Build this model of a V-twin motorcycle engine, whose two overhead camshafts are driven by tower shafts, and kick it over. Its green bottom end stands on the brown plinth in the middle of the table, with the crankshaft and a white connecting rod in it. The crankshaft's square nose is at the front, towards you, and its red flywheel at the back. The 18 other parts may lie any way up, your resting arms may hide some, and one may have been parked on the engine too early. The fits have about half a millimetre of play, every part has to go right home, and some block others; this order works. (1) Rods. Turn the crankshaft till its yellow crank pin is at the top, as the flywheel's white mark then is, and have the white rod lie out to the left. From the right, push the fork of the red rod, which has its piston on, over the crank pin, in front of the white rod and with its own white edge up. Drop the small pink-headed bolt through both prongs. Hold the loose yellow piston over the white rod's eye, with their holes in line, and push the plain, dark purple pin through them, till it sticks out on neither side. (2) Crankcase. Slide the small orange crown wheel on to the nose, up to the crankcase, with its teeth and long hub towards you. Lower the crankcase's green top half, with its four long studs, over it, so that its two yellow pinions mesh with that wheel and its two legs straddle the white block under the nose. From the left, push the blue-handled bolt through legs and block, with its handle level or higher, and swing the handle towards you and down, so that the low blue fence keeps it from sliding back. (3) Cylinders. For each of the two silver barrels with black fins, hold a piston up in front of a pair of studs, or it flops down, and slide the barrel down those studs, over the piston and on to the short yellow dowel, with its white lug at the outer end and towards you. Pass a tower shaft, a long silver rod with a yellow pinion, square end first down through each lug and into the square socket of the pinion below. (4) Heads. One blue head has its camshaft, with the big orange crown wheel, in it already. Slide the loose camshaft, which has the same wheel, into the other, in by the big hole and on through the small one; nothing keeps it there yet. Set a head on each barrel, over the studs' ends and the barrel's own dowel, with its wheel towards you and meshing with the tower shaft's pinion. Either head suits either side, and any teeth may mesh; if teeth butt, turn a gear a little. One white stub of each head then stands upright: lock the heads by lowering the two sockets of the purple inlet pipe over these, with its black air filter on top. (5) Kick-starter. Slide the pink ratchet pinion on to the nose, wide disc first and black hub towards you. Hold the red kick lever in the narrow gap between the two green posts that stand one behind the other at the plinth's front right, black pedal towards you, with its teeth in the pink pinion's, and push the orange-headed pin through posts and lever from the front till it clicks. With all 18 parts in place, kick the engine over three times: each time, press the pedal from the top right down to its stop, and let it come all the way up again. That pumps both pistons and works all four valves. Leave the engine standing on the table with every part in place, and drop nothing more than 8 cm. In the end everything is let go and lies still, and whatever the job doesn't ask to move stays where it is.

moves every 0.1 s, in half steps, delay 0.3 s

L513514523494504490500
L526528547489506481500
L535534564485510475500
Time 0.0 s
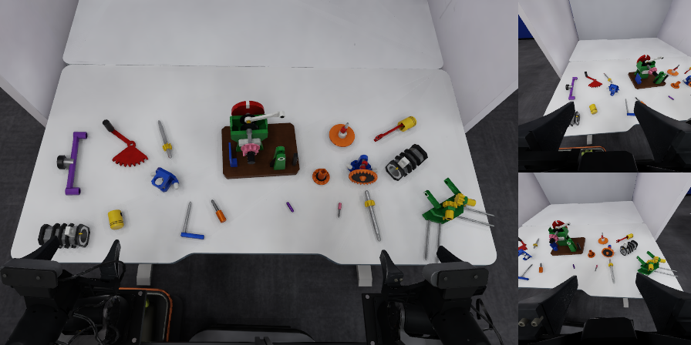C567 R573656276494555583600502506100 L429649280504548588600502494100

L543536570485510471500
L549534570487508471500
L551534570486506469500
L538522550491504476500
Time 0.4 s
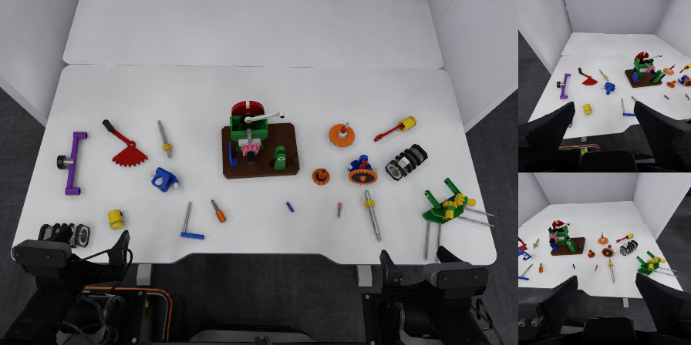C567 R573656276494555583600502506100 L433654288513554583599493490100

L540522548491502478460
L548526550489504479460
L559534557487504475460
L544526544491500480465
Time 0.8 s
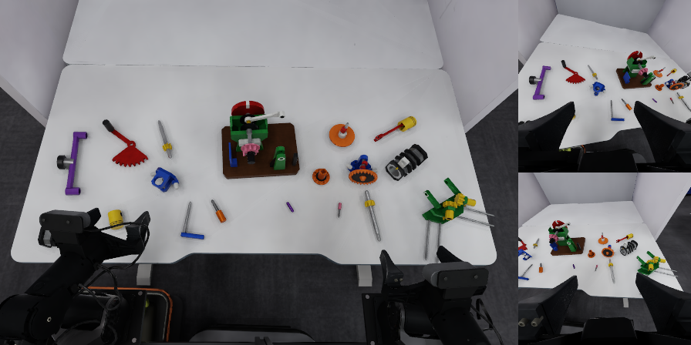C567 R573656276494555583600502506100 L440660297523558578597479487085

L546524542493498482478
L554528543491498480492
L564534547491498478500
L550526538493498484500
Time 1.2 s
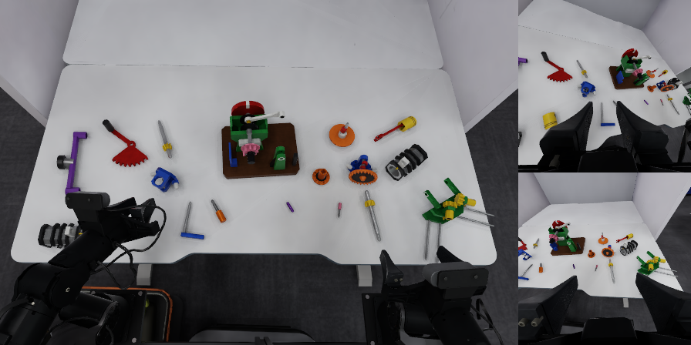C567 R573656276494555583600502506100 L448665305531561573594468487032

L552526536495496482500
L560528537493496482500
L570532541491496480500
L554522533495496484500
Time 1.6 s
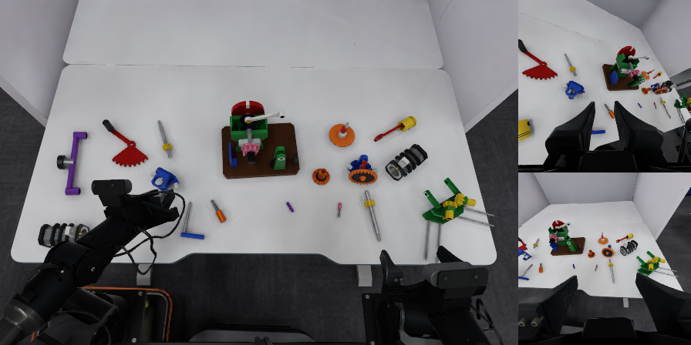C567 R573656276494555583600502506100 L457670311537562570591460488031

L558516537497494482500
L566516539497496480500
L578518542497496478500
L562512533499496484500
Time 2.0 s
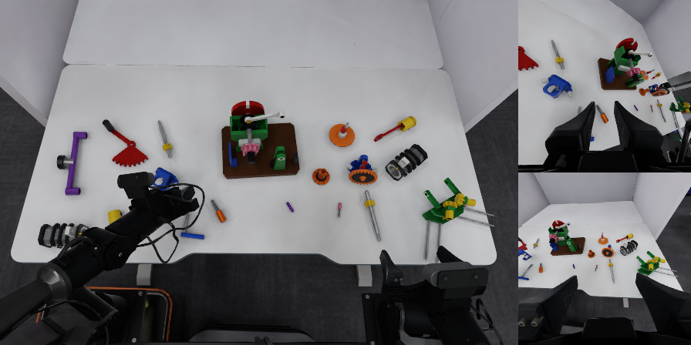C567 R573656276494555583600502506100 L466677316539564566588453493031

L564508535501496484500
L568512539499494482500
L576514542499492478500
L560508533499492482500
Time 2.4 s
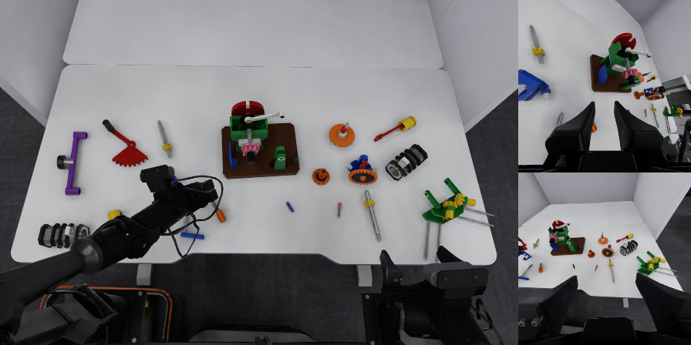C567 R573656276494555583600502506100 L476681320543562565584446496031

L554496531501492482500
L550490532501492482500
L547486530499492482500
L541486526499492484500
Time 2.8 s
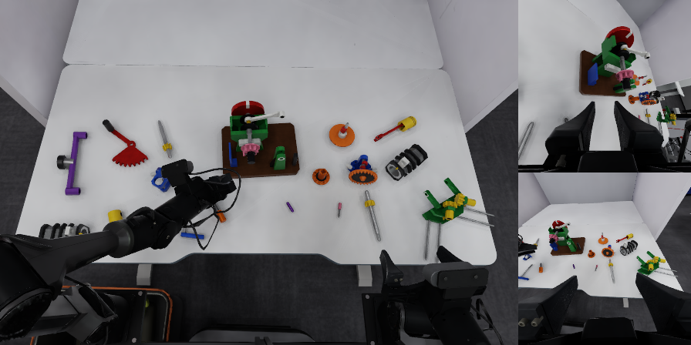C567 R573656276494555583600502506100 L486684325546560565580439499031

L535488522499494486500
L529490519502494490500
L525492517502494490500
L523490515502496492500
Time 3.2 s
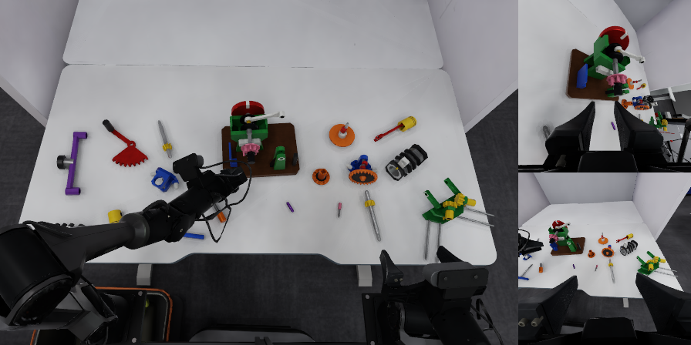C567 R573656276494555583600502506100 L492683329549557566575434502031

L519492513502496494500
L519488513502496492500
L519484513500496492500
L515486511502496492500
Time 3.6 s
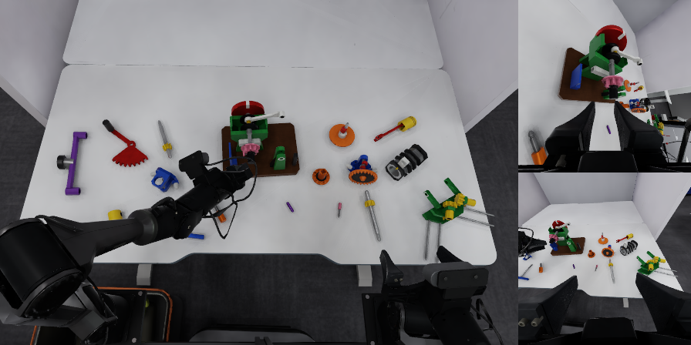C567 R573656276494555583600502506100 L495683331549556567573432504031

L510490508
L506496504
L506496506
L506496506
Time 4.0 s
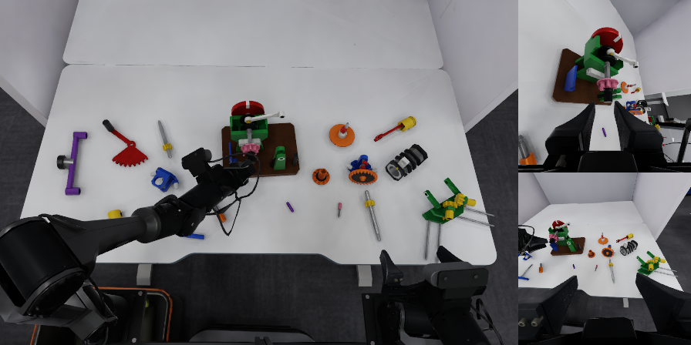C567 R573656276494555583600502506100 L496682332550555568571430504031

L506496504
L504494504
L502496504
L502496502
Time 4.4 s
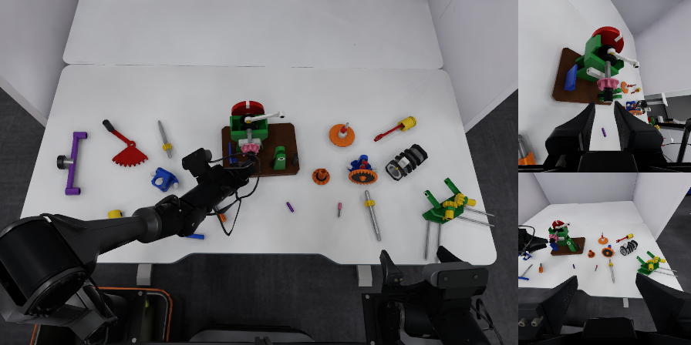C567 R573656276494555583600502506100 L497682332550554568571429505031

hold
hold
hold
hold
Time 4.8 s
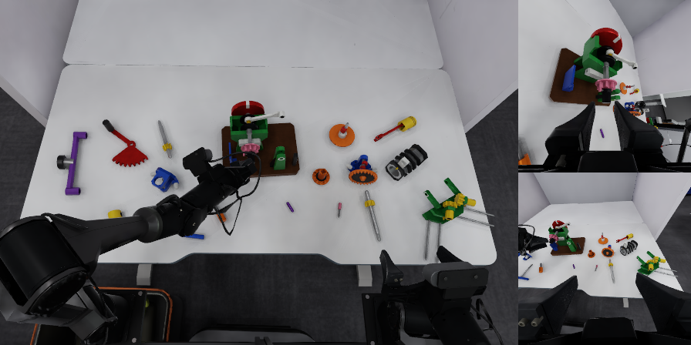C567 R573656276494555583600502506100 L497681332550554568570429505031

L506504508
L511508515
L513510519
L509506516
L507506514
